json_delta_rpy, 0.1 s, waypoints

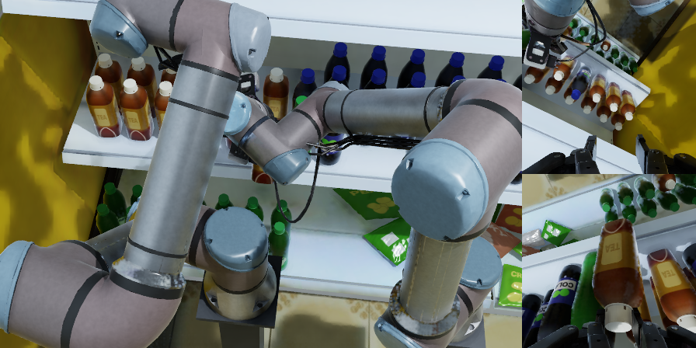R 317 181 696, 59 -19 -78, 30 95 0, 31. L 240 384 1037, 40 27 -88, -56 83 0, 45. Camera -579 100 1792, 57 6 -82, 11 -99 0

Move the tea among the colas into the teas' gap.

{"right": {"position": {"x": 51.7, "y": 20.4, "z": -15.6}, "rotation": {"roll": 0.0, "pitch": 0.1, "yaw": -4.1}, "grip": 0.00}, "left": {"position": {"x": -0.1, "y": 0.5, "z": 0.0}, "rotation": {"roll": 0.0, "pitch": -0.3, "yaw": 0.3}}}
